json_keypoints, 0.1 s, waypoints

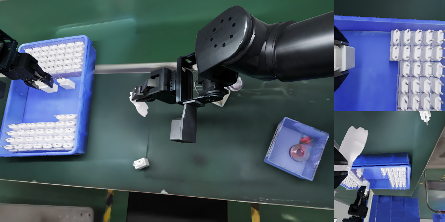R 342 -18 237, 0 87 -50, 0 50 87, 9. L 419 343 160, -12 -3 -99, -10 99 -2, 36. Camera 160 -194 715, 28 20 -94, 5 -98 -19
{"right": {"points": [341.2, -122.6, 296.9, 341.8, -25.6, 224.7, 341.7, -11.1, 250.1]}, "left": {"points": [434.2, 345.9, 278.7, 416.5, 370.6, 159.3, 422.1, 314.6, 160.1]}}

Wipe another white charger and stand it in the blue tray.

{"right": {"points": [341.9, -122.4, 296.6, 341.7, -23.5, 227.9, 341.7, -13.5, 245.3]}, "left": {"points": [437.1, 356.2, 239.3, 422.9, 365.4, 120.1, 424.2, 345.5, 120.1]}}
